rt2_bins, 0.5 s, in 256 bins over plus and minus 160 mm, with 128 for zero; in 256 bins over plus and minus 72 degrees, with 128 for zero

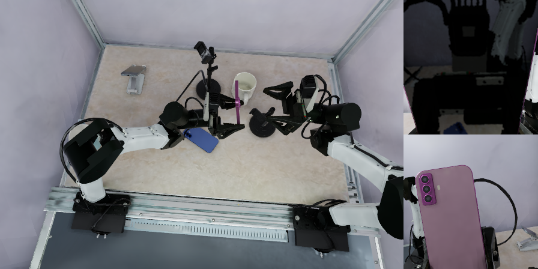R 277 -132 341, 2 98 19, 99 1 -13, 91. L 261 -58 298, 4 -96 28, -100 -4 2, 71. Camera -39 38 883, 36 2 -93, 7 -100 1

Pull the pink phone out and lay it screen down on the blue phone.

0 128 128 128 128 129 128 1 128 128 128 128 128 128 170
